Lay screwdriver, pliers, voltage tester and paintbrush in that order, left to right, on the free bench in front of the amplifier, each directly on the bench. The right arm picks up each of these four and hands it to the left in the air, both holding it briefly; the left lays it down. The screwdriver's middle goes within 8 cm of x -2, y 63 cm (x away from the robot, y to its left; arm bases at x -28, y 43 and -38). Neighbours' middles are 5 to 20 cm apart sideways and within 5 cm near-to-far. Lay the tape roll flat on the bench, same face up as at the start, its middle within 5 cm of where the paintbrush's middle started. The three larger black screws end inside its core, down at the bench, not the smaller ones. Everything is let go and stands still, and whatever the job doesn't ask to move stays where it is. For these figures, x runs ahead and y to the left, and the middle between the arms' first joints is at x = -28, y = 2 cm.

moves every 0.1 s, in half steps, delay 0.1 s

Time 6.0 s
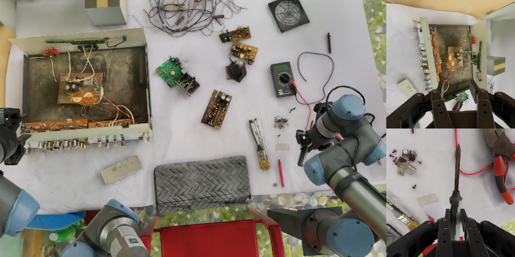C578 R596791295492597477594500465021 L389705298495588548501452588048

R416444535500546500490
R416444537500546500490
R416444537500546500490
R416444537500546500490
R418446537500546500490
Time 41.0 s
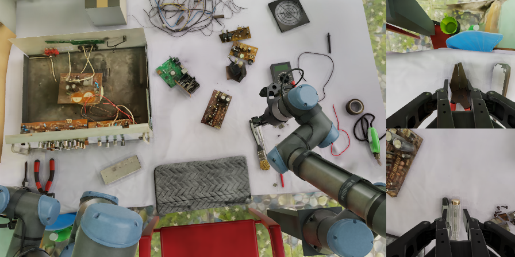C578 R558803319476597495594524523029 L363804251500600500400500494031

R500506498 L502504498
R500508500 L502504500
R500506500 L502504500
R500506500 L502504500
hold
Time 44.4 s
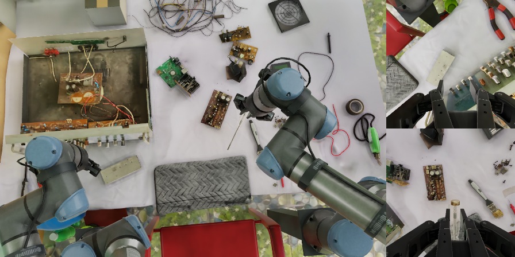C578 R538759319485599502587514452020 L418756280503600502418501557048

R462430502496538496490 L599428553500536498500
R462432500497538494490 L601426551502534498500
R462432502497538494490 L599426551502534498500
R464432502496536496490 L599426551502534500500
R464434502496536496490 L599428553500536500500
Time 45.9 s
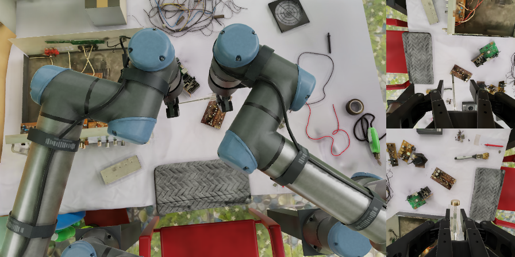C578 R513711320499600501516501401020 L485705316506600501487500599048

R488482501498512498490 L517478508500506500500
R494494501 L508490503
hold
hold
hold
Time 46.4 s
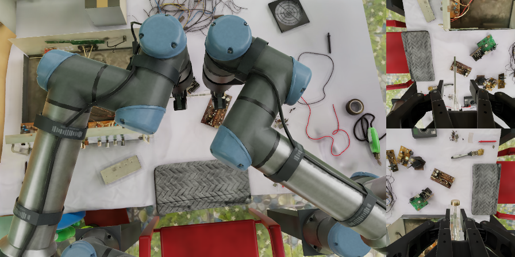C578 R511707320500600500508500400020 L489701318507600501492500600048

hold
R500482502
R500464502
R500458502
R500468502
R500484500
R500494500
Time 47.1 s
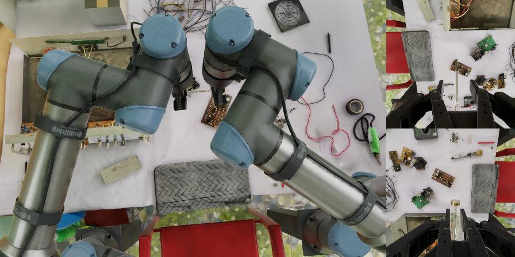C578 R511700320500600500508500400020 L489701318507600501492500600048

hold
hold
L500500500500500500460
L500500500500500500460
L500500500500500500460
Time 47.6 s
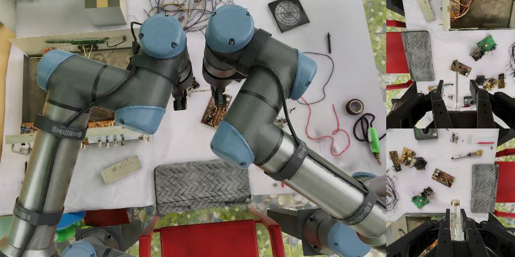C578 R511700320500600500508500400020 L489701318507600501492500600040

L500500500500500500469
L500500500500500500485
L500502500500500500492
L500502500500500500493
L500500500500500500493
L500500500500500500493
hold
R500498500500500500540
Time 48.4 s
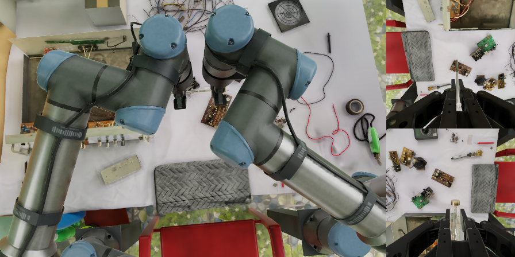C578 R511700320500600499508500400020 L489701318507600501492500600007

R500496500500500500540
R500470500500500500540
R502448500500500500540
R500456500500500500540
R500484500500500500533
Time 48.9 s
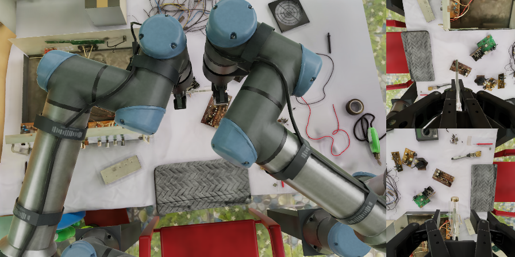C578 R511694320500600500508500400062 L489701318507600501492500600006

R500502500500500498520
R500502500500500500508
hold
hold
hold
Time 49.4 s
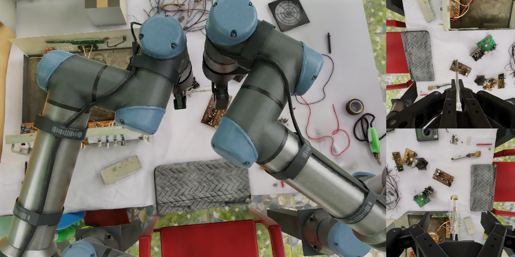C578 R511693320500600500508500400088 L489701318507600501492500600006

L492502501500498500494
L465506506500492500494
L425510510500482500494
L384516512500472500494
L350524508500464500494
L323534499500456500494
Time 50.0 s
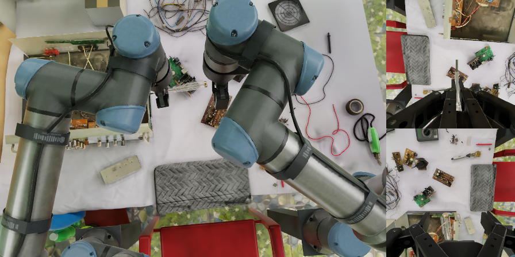C578 R511693320500600500508500400088 L474704320506600501479500598006

L305544483500450500494
L297554462500444500494
L295566442500440500494
L299576420500436500494
L313586404500436500494
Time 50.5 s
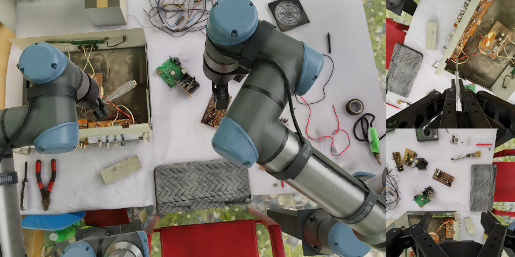C578 R511693320500600500508500400088 L429716312505600504441500581006

L333594390500434500494
L354602382502434500494
L376606376502434500494
L400608379500438500494
L422610385500442500494
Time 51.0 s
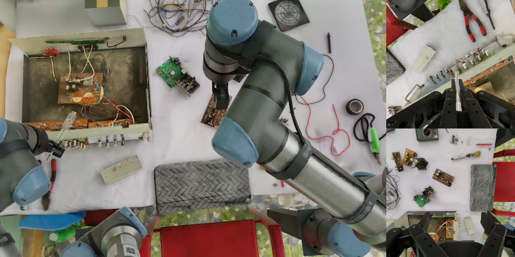C578 R511693320500600500508500400088 L394739286503600506408500540006

L441606397500446500494
L457598409500450500494
L470586424500458500494
L480572440500466500494
L487554456500476500494
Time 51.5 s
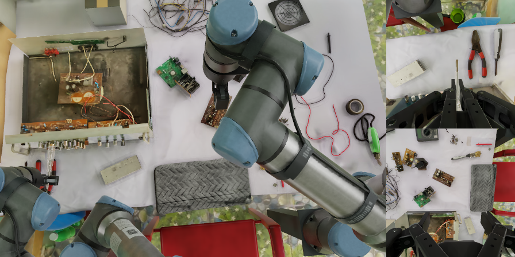C578 R511693320500600500508500400088 L383762265500600507400500501006

L493532475500484500494
L497514490500494500494
L498504498
hold
hold
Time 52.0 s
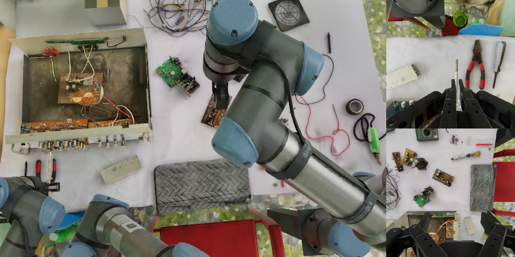C578 R511693320500600500508500400088 L381768260500600507400500492006

hold
L496514502
L489552505
L485600506
L492632503
L502636498
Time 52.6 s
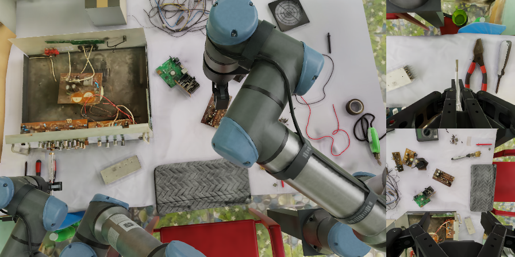C578 R511693320500600500508500400088 L379780261499600507400500492006

L513618493
L515578494
L510536497
L502508500
hold
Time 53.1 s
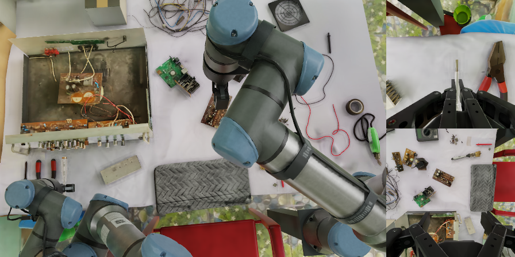C578 R511693320500600500508500400088 L381799260500600507400500492006

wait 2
R500504500500502500500
R498514500500506500500
R496530500502514500500
R494548497502520500500
R494564495502526500500
R497580494502532500500
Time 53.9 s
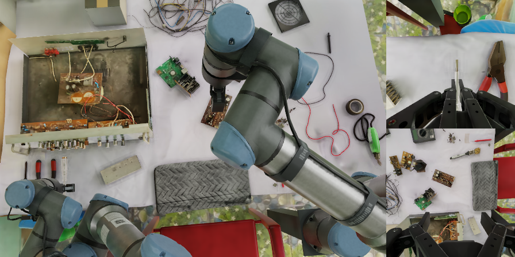C578 R510699320500600501499501400088 L381799260500600507400500492006

R501594490504536500500
R508608485504542500500
R516618480504544502500
R525628476504548502500
R533636471504550502500
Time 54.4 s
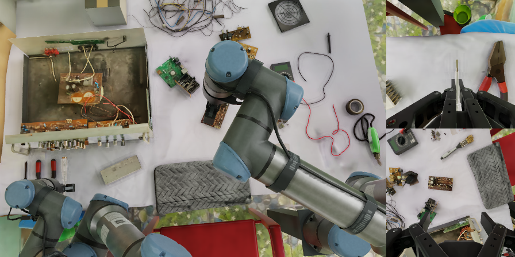C578 R512723317500600503468503405087 L381799260500600507400500492006

R544642464504552502500
R555646460504554504500
R565644455504554504500
R573642454504554504500
R582636450504550504500
